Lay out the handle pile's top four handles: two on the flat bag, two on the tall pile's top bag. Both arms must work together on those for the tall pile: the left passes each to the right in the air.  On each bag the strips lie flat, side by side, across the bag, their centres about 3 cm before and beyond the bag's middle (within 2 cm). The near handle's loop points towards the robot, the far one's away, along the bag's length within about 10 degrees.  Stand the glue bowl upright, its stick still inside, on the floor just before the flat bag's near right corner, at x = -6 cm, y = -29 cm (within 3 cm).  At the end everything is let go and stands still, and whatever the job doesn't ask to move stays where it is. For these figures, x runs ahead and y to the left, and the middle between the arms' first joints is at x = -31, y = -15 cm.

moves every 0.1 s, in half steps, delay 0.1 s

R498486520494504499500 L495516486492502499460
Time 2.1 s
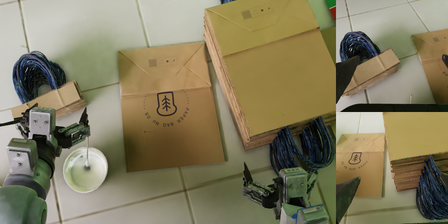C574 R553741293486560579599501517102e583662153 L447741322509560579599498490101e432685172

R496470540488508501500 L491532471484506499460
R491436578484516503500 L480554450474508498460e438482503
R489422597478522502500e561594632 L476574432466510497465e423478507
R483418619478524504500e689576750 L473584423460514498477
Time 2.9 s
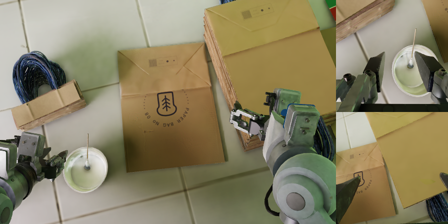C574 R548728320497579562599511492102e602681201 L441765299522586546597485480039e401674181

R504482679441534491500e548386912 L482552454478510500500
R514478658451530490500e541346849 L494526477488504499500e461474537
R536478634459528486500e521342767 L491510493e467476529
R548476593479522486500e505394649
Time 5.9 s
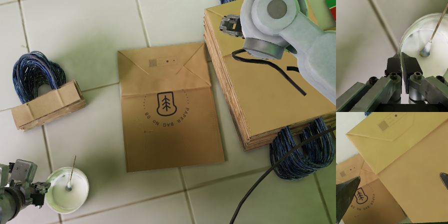C574 R547726350509595530595500469102e608662268 L431788286525591533596482477003e383662196

L500500500500500500504
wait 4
L500488500
L500476500
L516462503
L530456505500502500500
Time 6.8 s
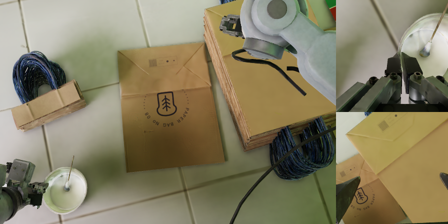C574 R547726350509595530595500469102e608662268 L431785285524592532596483477003e382661196

L570468504500510498500e494500522
L600484507502514498500e507520531
L624492505500516498500
L630496505500516498500
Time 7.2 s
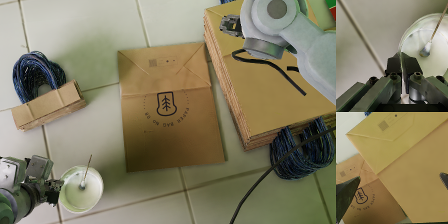C574 R547726350509595530595500469102e608662268 L444781286525592530594484471003e382663199

L632494510502516496500
L628496507502516498500e536548547
L628496505500516498500e537546557
L630496505500516498500
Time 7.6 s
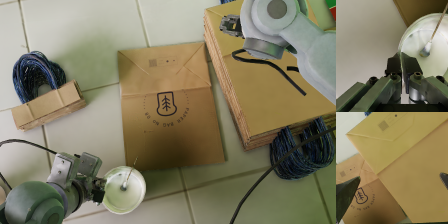C574 R547726350509595530595500469102e608662268 L469781286529592528590484461003e391674206

L628498507500516498500
L624500505500516498500e551540565
L620500507502516500500e545530584
L622500507502516500500
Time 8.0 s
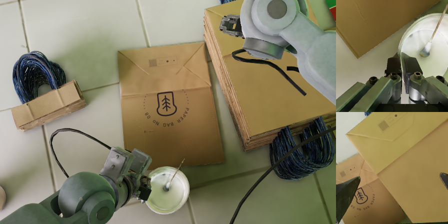C574 R547726350509595530595500469102e608662268 L494781287532592524585483451003e402683217

L624500505500516498500
L620502505500516500500e565520588
L598508507500514502500e559514582
L584512507502512500500
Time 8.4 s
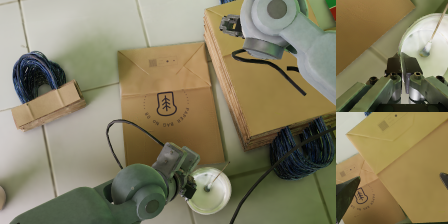C574 R547726350509595530595500469102e608662268 L518781288535591520580482442003e413689232

L546526504502506500500
L520534500
L500530500e502488542
L502520502e497482552
